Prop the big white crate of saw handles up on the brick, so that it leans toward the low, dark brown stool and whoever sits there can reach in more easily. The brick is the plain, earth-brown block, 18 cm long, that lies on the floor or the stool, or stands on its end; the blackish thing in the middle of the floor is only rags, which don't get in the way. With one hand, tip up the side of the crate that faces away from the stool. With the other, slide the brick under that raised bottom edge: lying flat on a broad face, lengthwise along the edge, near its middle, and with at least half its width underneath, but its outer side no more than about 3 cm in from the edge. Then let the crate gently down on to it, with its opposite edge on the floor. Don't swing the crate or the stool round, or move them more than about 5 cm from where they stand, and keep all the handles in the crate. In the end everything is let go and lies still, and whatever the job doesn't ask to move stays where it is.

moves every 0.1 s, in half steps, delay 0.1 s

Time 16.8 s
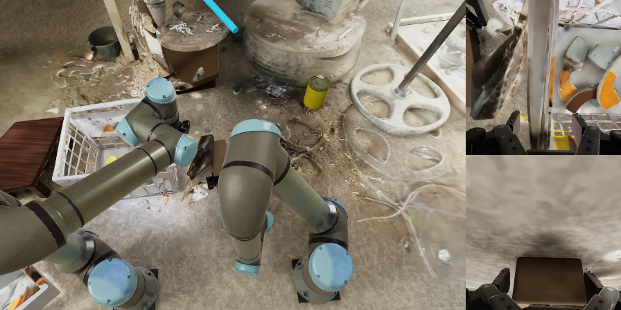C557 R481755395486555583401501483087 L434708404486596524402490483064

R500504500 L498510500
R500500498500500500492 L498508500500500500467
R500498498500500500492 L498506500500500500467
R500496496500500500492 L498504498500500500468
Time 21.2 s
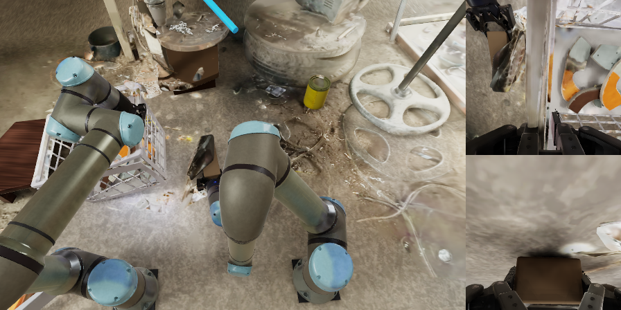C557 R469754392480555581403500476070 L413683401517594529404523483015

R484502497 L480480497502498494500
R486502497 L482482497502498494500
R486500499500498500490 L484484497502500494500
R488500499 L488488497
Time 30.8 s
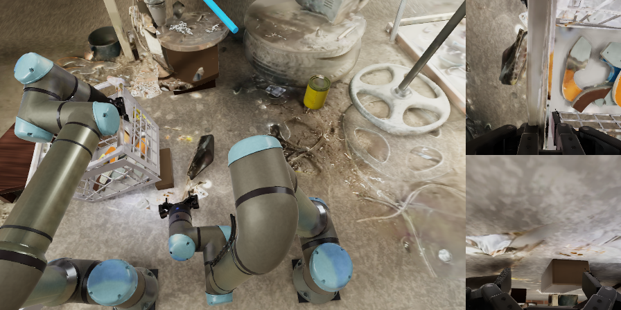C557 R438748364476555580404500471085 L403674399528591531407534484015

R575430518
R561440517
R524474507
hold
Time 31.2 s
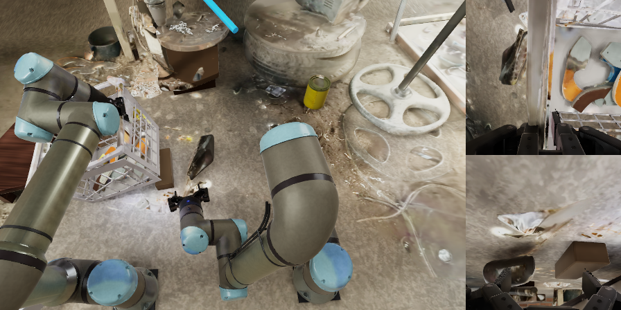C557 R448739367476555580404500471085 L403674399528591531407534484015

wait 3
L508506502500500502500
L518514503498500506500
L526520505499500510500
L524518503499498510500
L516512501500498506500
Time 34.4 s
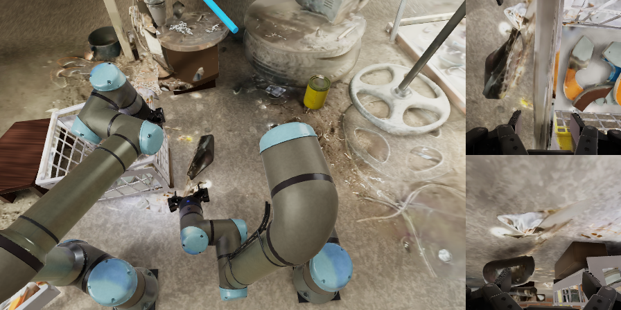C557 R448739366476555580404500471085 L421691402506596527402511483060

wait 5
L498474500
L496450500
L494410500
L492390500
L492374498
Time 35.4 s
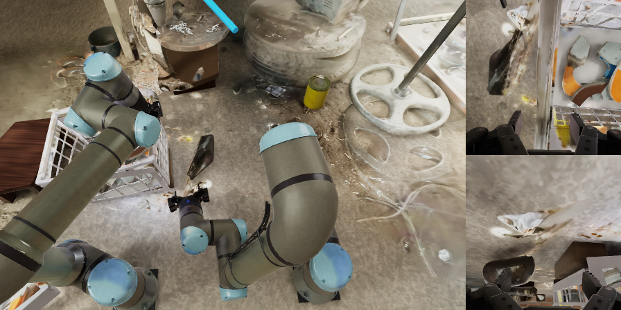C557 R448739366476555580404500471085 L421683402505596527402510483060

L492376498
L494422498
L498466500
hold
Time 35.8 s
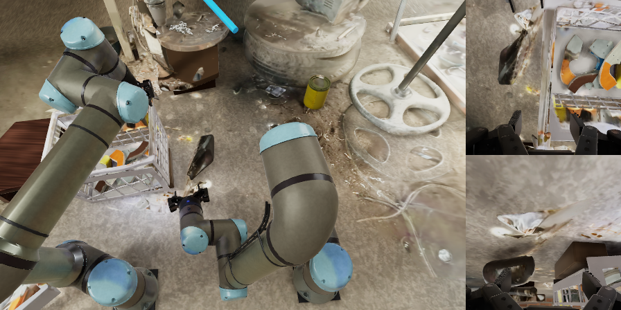C557 R448739366476555580404500471085 L420662401506596528402511483060

hold
hold
hold
hold
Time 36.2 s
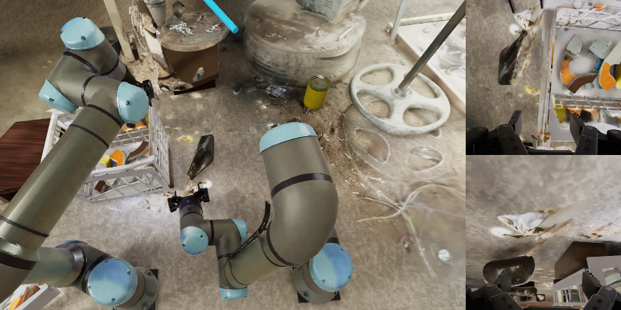C557 R448739366476555580404500471085 L419662401506596527402510483060

hold
hold
hold
hold
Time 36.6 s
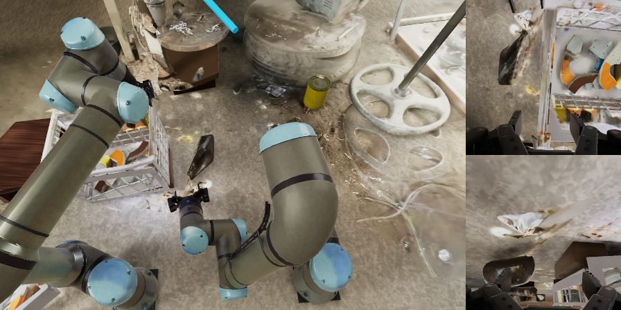C557 R448739366476555580404500471085 L420662401506596527402511483060

hold
hold
hold
hold
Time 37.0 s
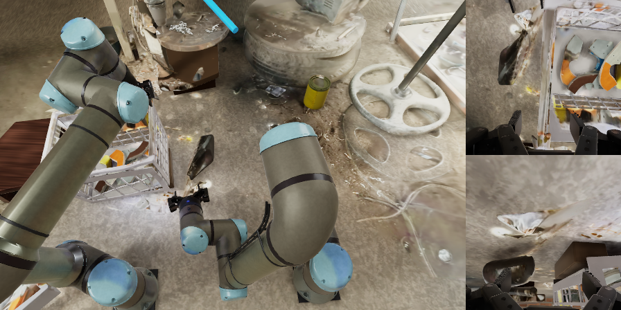C557 R448739366476555580404500471085 L420662401506596527402511483060

done
